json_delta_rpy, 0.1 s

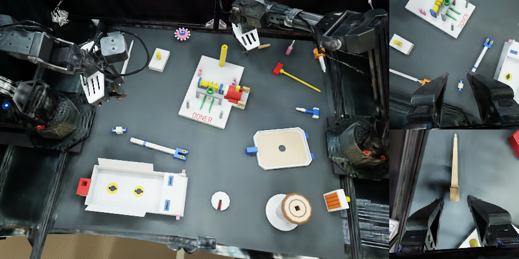R 340 -109 21, 11 -25 -96, -92 -39 0, 40. L 31 229 208, 18 -50 -85, -94 -35 0, 29. Camera -305 21 802, 38 2 -93, 9 -100 1

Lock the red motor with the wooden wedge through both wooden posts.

{"right": {"position": {"x": 0.0, "y": 0.6, "z": 0.6}, "grip": 0.59}}
